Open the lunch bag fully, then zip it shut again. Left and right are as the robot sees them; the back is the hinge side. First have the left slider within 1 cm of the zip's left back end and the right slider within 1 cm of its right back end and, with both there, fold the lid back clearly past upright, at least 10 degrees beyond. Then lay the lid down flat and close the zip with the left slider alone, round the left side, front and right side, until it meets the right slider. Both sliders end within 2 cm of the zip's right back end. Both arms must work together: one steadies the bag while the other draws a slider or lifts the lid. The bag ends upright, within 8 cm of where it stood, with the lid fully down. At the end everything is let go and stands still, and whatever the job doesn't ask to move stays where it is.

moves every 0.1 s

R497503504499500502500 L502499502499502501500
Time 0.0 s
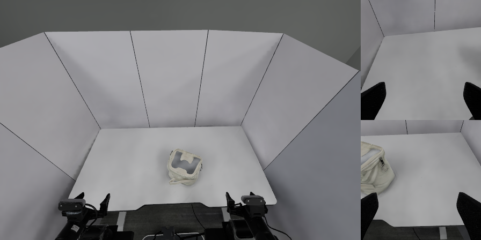C547 R566672299496550587600504502100 L414666297499546589600506498100

R495506508498500505500 L504497504498504502500
R489514517496499510500 L509494508495509505495
R483520526494499515500 L514491513493513507495
R477525530493498519493 L518488516491517509493
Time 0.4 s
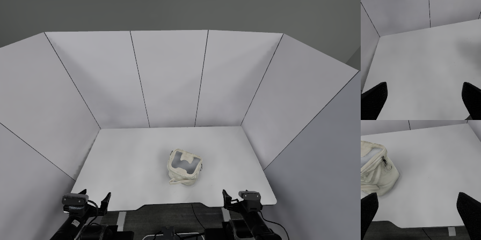C547 R563677303491554584599515501098 L416665299503551586599512489094

R474526530493498520493 L520488519491518509495
R482517521496499515500 L515491513494513506500
R481517518495499515500 L516492515494514505500
R478520518494499517500 L518492518493516506500
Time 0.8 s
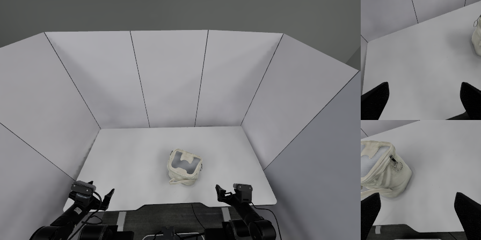C547 R556683310480557579595532501093 L420662304512559580594518473091

R473524518492499519492 L522491523492519507492
R470525516491499521492 L523492525493521507492
R468523513491500521492 L525493526493521506491
R467523510490500520500 L525494528494522506495
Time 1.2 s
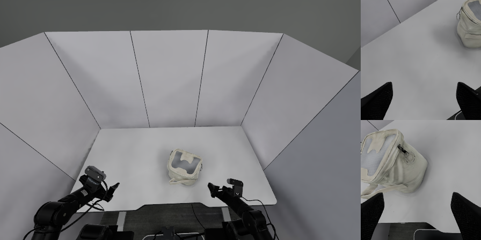C547 R546692314464560572585552499083 L426660312522568570584523451080

R465521507490501520493 L526496530494523505493
R464520504489502519495 L526499530494523505495
R463518502489503519492 L526502530494522504493
R461517500488503518494 L527504531494522503495
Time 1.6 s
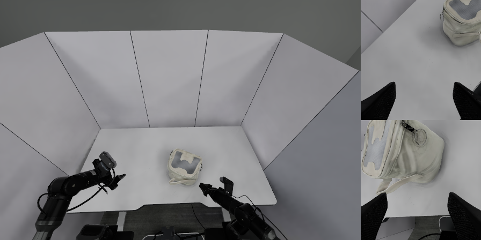C547 R533698314450560563571569490074 L433660323533574558569524431072

R459514499489504516490 L529507531495523502493
R458512498489505516493 L530509531495523502495
R471508499492506511500 L523507521497517501500
R474507500493510510493 L523508521497516500494
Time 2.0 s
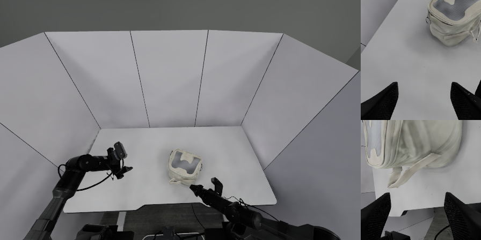C547 R520702312442559556558579478065 L440664333542579545551521417065

R472507501493511509493 L526511524497518500494
R477505502495509507500 L522509520498515499500
R478501505497511509494 L524512521497516499495
R478501505497513509494 L526515523497517499495
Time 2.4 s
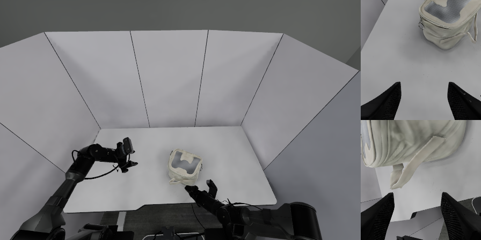C547 R512704312443558558548581467057 L446668341548580536537519409058

R481501505498512508500 L524514520498515498500
R485500507499513507495 L525517519498516498494
R487501507499514507495 L526520520498517497494
R488501506500513506500 L525519520498516497500
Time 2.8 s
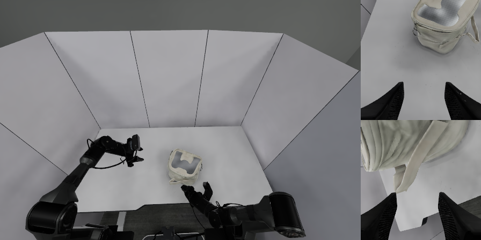C547 R507705313447556564537583458051 L452674348554580526521517404051

R492501507500514506500 L526522519498516497494
R495501508501515505500 L528524519499516496495
R496501508501514505500 L527524518499516496500
R499501508501514505494 L526524515499515496495
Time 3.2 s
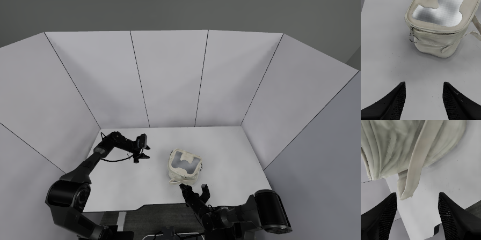C547 R504705315454553571525585453050 L458683356559579516505516401046

R500501507502512504494 L523522513499513496495
R501501506502511503500 L521519509499511496500
R501501505502509502500 L518516507499509496500
R501501504502508502500 L516512504499508496500
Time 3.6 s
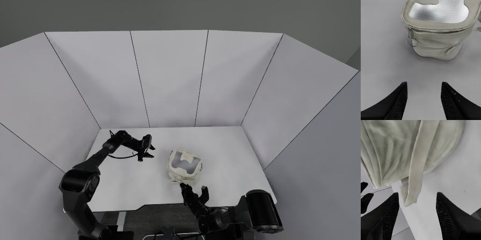C547 R504705316460551576515586451046 L463690360562578510495516401042

R501501503502505501500 L512506502499505497500
R502501504502505501500 L511505500499504497500
R502501504502506501500 L510505500499504497500
R502501504502507501500 L511506500499505497500
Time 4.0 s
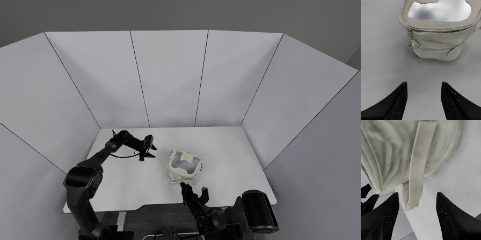C547 R505706317464549579510586451046 L465692361563577508492517402042

R502501504502507501500 L511506501499505498500
R503501505502507501500 L511505501499504498500
R502500504502506501500 L509503499498503498500
R502500504502506501500 L508501497498502498500
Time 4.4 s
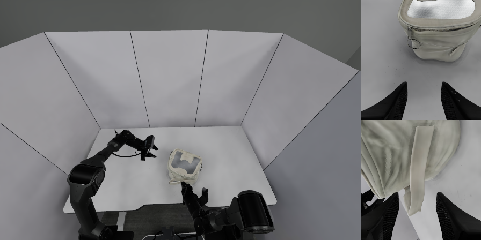C547 R505706318468548582505587451046 L466694363564577506489517402042

R502501504502506501500 L507500497498502498500
R502501503502505500500 L506499496498502498500
R502501502502503499500 L506499496498502498500
L506499496498502498500
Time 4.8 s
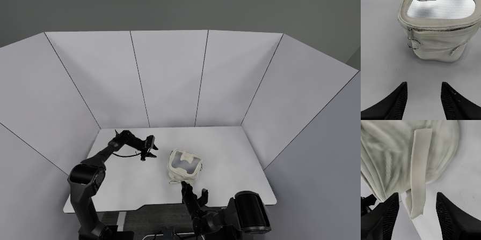C547 R505706319471547583501587451046 L466694363564577506489517402042

L506499496498502498500
L506499496498501498500
L506499496498501498500
L506499496498501498500
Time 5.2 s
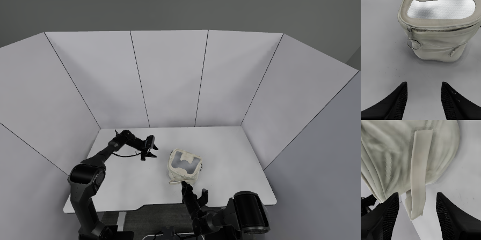C547 R505706319472547584502588452046 L466694363564577506489517402042

L506499496498502498500
L505499496
L505499496
L505499496
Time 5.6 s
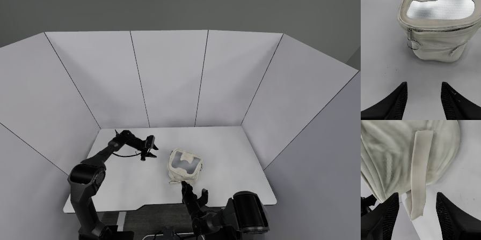C547 R506706319472546584502588452046 L466694363564577506488517402042

L505499496
L505499496
R499501502 L505499496
R499501504501500500500 L505499496
R497504509503500501495 L505499497
R496505514505500502495 L504500498
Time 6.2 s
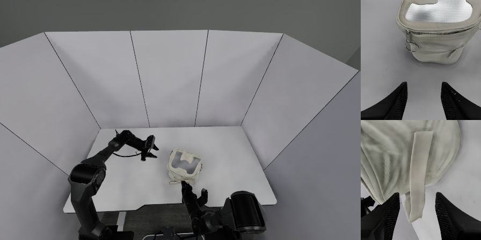C547 R505707321473545585502589454043 L467694362565576504488516402042

R495506517506500502500 L502500499
R494505517506500502500
R495503513505499502500
R495502511504499502500
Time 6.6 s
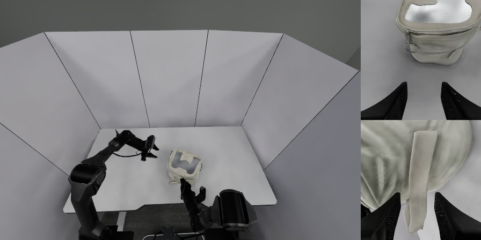C547 R504709325473540588501591459042 L467694362565576504487516402042

R496502510503499502500
R497502509503500501500
R497501507502500501495
R498500505502500501495
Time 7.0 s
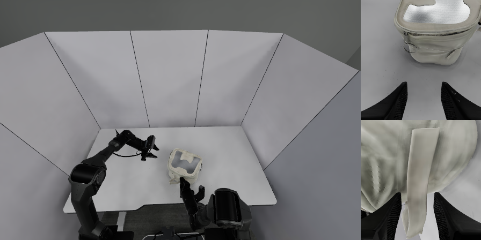C547 R503710327472537589501592461039 L467694362565576504487516402042

R499500504501500501493
R499500503501500501493
R499499502500500501493
R499499501500500501493
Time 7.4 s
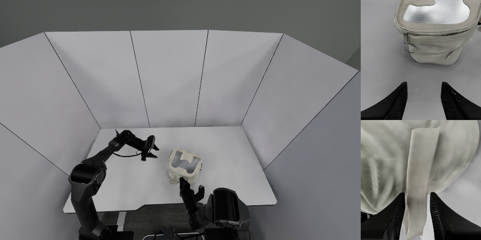C547 R503711328473537589500593462029 L467694362565576504487516402042

R499499501500499501494
hold
hold
hold
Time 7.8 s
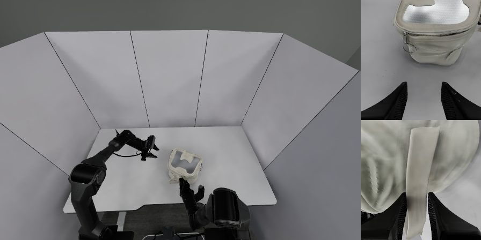C547 R503711328472536589500593462025 L467694362565576504487516402042

hold
R501500501500500500495
R501500500500500500495
R501500500500500500495
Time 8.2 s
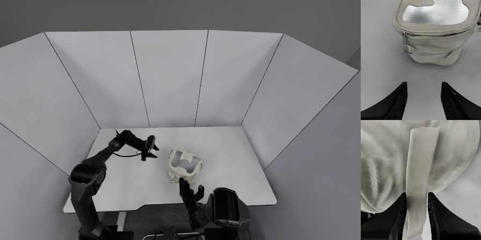C547 R502711328472536589500593462025 L467694362565576504487516402042

R501500500500500500507
hold
hold
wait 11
R500500501500498500500
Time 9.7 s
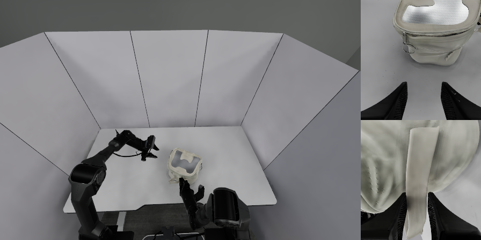C547 R503711328471536589500592462025 L467694362565576504487516402042

R500500501500496500500
R498499502500494500500
R497499501500492500500
R496499501500490500500
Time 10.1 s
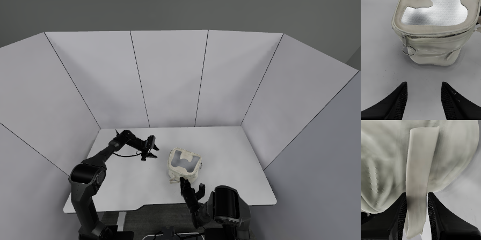C547 R503711329467536587502593462025 L467694362565576504487516402042

R495499501500489500500
R494499500500489500500
R493499500500489500500
R493499499500489501500
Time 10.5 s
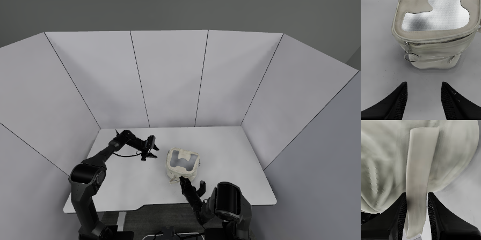C547 R503711330458536583506593463025 L467694362565576504487516402042

R494499499500489501500
R494499499500491500500
R494499499500493500500
R495499498500495500500
